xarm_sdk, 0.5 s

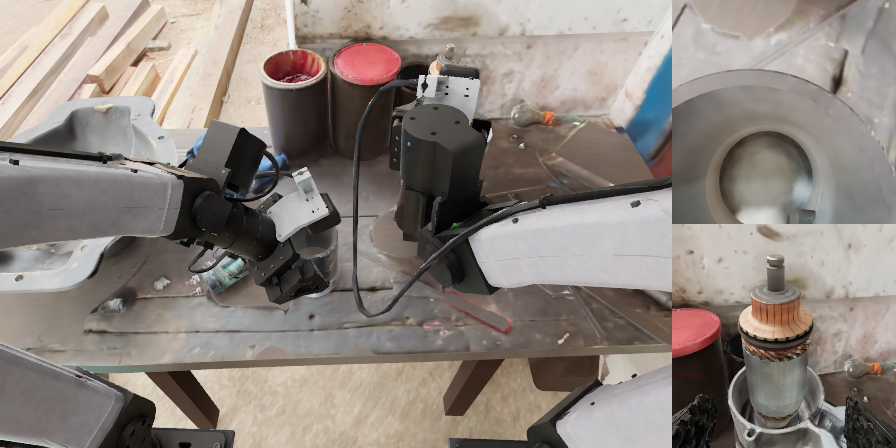R 377 -120 215, 98 -21 -7, -21 -98 2, 64. L 253 50 58, 22 -57 -79, -92 -40 3, 93. Camera -90 -7 567, 62 3 -78, 4 -100 -1
right.set_servo_cartesian([376.9, -120.3, 215.5, 160.2, -86.0, 7.6])
right.set_gripper_position(577)
left.set_servo_cartesian([253.3, 50.2, 58.0, 177.6, -37.9, -65.2])
left.set_gripper_position(837)

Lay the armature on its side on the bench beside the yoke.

right.set_servo_cartesian([382.4, -116.9, 213.1, 152.6, -85.5, 15.5])
right.set_gripper_position(575)
left.set_servo_cartesian([246.2, 77.4, 136.6, 181.4, -46.0, -62.4])
left.set_gripper_position(844)
